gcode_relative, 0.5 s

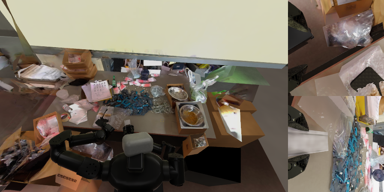R 465 120 54, 82 18 -54, 20 -98 -2, 57. L 339 292 111, 14 20 -97, 83 -56 1, 78. Camera -102 -27 1261, 64 -2 -77, 0 -100 2

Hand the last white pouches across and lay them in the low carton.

T1 G91 G1 X-118.6 Y119.0 Z-5.0 A-0.6 B-1.9 C36.4 S43.9
T2 G91 G1 X-0.3 Y0.0 Z-0.1 A0.0 B0.0 C0.0 S77.7
